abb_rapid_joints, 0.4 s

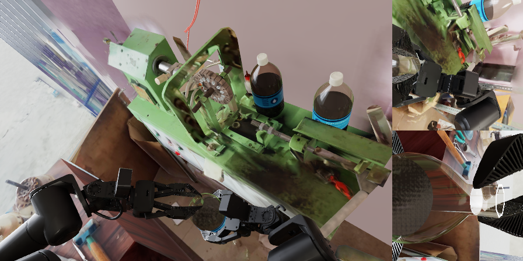R joints -23 -20 53 -99 -6 20 54, 291 171 180, -20 87 -44, 98 22 0, 86. L joints 48 47 31 -153 36 36 -33, 299 147 310, 46 -73 -50, -84 -54 0, 25. Camera 210 -136 961, 34 49 -80, 49 -82 -30
T_ROB_R: MoveAbsJ [-23.0,-19.8,52.7,-99.2,-5.8,19.7,54.2], vmax, fine, tool0;
T_ROB_R: g_MoveTo 85.8;
T_ROB_L: MoveAbsJ [47.9,47.0,30.6,-153.1,36.5,35.6,-33.5], vmax, fine, tool0;
T_ROB_L: g_MoveTo 25.4;

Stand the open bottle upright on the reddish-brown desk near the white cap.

T_ROB_R: MoveAbsJ [-22.9,-19.9,52.7,-99.5,-5.9,19.7,54.1], vmax, fine, tool0;
T_ROB_R: g_MoveTo 94.6;
T_ROB_L: MoveAbsJ [47.9,46.9,30.7,-153.1,36.1,35.5,-33.5], vmax, fine, tool0;
T_ROB_L: g_MoveTo 0.0;
